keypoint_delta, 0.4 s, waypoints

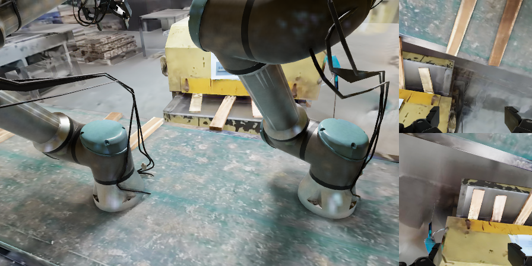R 415 147 911, 4 87 48, -100 0 9, 88. L -301 141 961, 5 87 49, -100 2 5, 88. Camera 560, -2 51 86, 100 4 0

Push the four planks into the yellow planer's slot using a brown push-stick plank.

R370551492503506482504505494
